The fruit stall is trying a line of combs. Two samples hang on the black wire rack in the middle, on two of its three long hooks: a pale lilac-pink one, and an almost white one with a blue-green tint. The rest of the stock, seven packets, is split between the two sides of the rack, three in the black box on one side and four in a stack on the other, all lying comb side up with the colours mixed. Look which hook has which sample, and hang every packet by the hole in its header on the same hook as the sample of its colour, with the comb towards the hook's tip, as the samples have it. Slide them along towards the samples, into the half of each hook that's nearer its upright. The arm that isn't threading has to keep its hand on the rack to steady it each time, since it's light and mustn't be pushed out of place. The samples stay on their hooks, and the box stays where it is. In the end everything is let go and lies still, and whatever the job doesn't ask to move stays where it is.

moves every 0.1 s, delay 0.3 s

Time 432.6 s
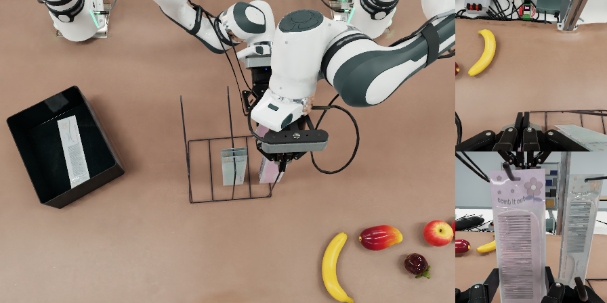C570 R527721348506520402400497493060e423640424 L530693308501590457400499495005e631622400

R502498480490502496490 L501505501
R502498479491502496490 L501505501
R502498479492502496490 L501505501
R503498479493502496490 L501505501
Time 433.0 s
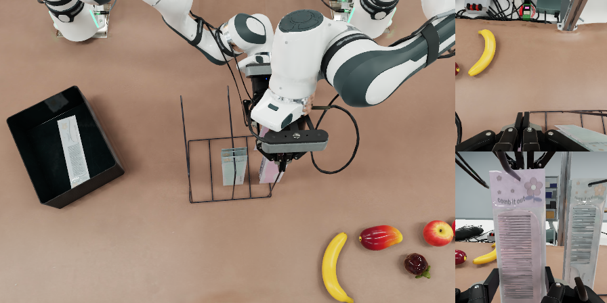C570 R527721341506510401400497493060e425645424 L530693308501590457400499495005e631622400

R503498479494502496490 L501505501
R503498479496501496490 L501505501
R503498480497501496490 L501505501
R504498481498500496490 L501505501
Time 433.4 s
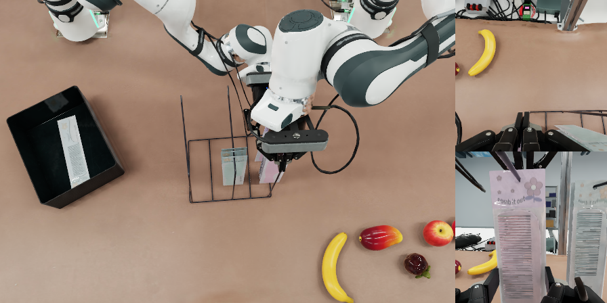C570 R528721333506503400400497494060e426650423 L530693308501590457400499495005e631622400

R504499486499500497490 L501505501
R503499490 L501505501
R503499494 L501505501
R502499497 L501505501
